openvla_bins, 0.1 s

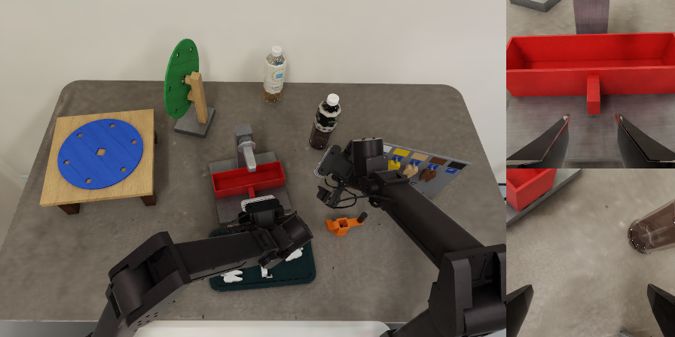R 203 10 879, -26 -8 96, 54 -84 7, 91. L 7 96 874, -21 -45 87, 97 -17 14, 36. Camera 873, 1 -50 -87

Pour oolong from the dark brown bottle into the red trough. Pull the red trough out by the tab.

127 124 129 135 127 140 254 128 128 128 128 128 128 99
